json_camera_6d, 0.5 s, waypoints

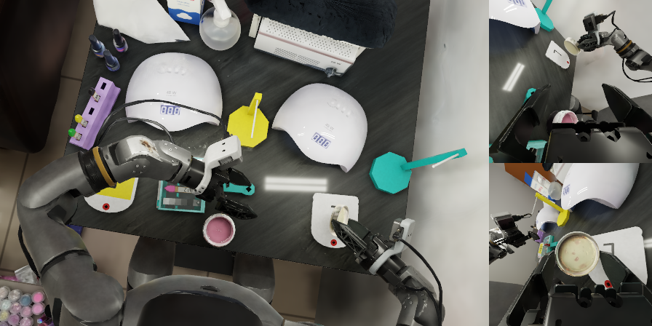R 190 117 797, -63 -63 45, 55 4 83, 64. L 7 63 738, 81 40 42, 11 61 -79, 78. Camera 859, 11 -13 -99
{"right": {"position": [0.190, 0.117, 0.797], "rotation": [0.541, -0.777, -0.320, 0.553, 0.043, 0.832], "gripper": 0.064}, "left": {"position": [0.007, 0.063, 0.738], "rotation": [0.569, -0.687, -0.452, 0.112, 0.609, -0.785], "gripper": 0.078}}

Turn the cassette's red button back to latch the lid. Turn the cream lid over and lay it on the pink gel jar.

{"right": {"position": [0.148, 0.107, 0.770], "rotation": [0.750, -0.651, -0.117, 0.200, 0.054, 0.978], "gripper": 0.054}, "left": {"position": [0.025, 0.071, 0.728], "rotation": [0.376, -0.836, -0.400, 0.039, 0.445, -0.895], "gripper": 0.079}}
